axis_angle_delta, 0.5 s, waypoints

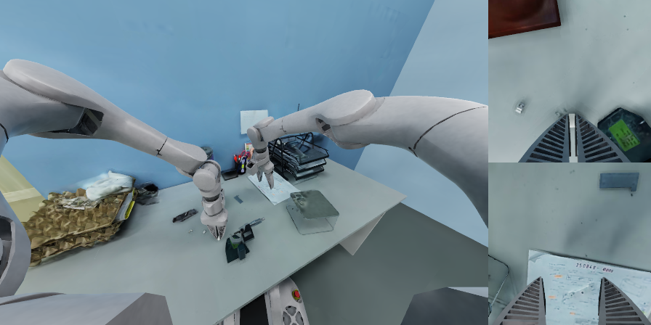R 504 -100 98, 16 -19 -97, 77 64 0, 79. L 241 141 17, 0 0 -100, -11 -99 0, 7. Base. Camera -120 26 603, 86 0 -50, -1 -100 -1

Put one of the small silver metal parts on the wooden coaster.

right position: -0.1 0.0 0.1; rotation: -0.03 0.28 -0.96 0.6; gripper: 8.0
left position: 0.0 0.2 1.6; rotation: -0.04 -0.07 -1.00 0.2; gripper: 0.2
base: 0.0 0.0 0.1
